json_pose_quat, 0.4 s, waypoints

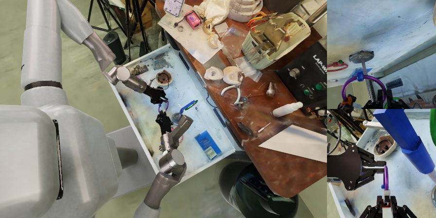R 304 119 115, 15 86 -49, 63 -47 -62, 14. L 340 179 117, 62 -45 -64, 72 66 24, 6. Camera 244 -56 924, 8 23 -97, 94 -34 0
{"right": {"position": [0.304, 0.119, 0.115], "rotation": [0.449, -0.825, -0.254, -0.232], "gripper": 0.014}, "left": {"position": [0.340, 0.179, 0.117], "rotation": [0.420, 0.409, 0.807, -0.067], "gripper": 0.006}}

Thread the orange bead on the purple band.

{"right": {"position": [0.301, 0.122, 0.110], "rotation": [0.450, -0.825, -0.254, -0.232], "gripper": 0.000}, "left": {"rotation": [0.420, 0.409, 0.807, -0.066], "gripper": 0.000}}
